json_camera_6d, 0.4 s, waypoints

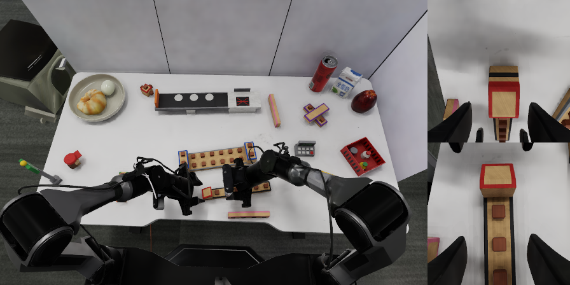R 47 144 819, -49 42 77, -13 -90 41, 48. L -46 152 802, 50 31 81, -13 -90 42, 45. Camera 859, -1 -42 -91
{"right": {"position": [0.047, 0.144, 0.819], "rotation": [-0.864, -0.098, -0.495, -0.133, -0.901, 0.412], "gripper": 0.048}, "left": {"position": [-0.046, 0.152, 0.802], "rotation": [-0.858, 0.310, 0.409, -0.127, -0.901, 0.416], "gripper": 0.045}}

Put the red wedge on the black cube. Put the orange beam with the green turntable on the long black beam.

{"right": {"position": [0.047, 0.143, 0.819], "rotation": [-0.864, -0.095, -0.494, -0.141, -0.897, 0.420], "gripper": 0.047}, "left": {"position": [-0.042, 0.148, 0.801], "rotation": [-0.855, 0.310, 0.416, -0.127, -0.902, 0.412], "gripper": 0.045}}
